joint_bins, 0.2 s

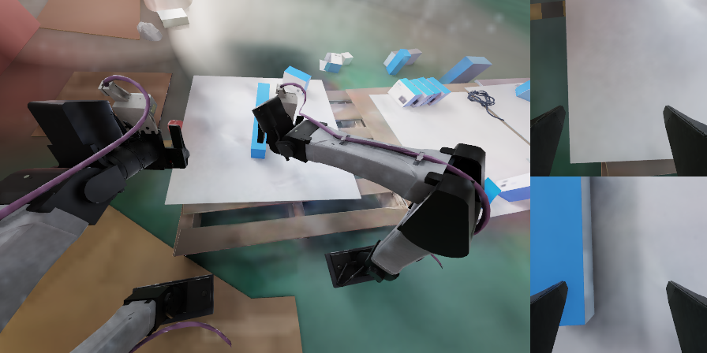R joints 37 116 90 -21 41 35, 463 -71 121, 81 -21 -55, -25 -97 0, 86. L joints -5 76 60 -21 2 2, 378 261 187, 79 -11 -60, -14 -99 0, 87. Camera 113 57 557, 39 -12 -91, -14 -99 7

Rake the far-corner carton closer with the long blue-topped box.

131 135 139 122 128 129 255 128 128 128 128 128 128 255
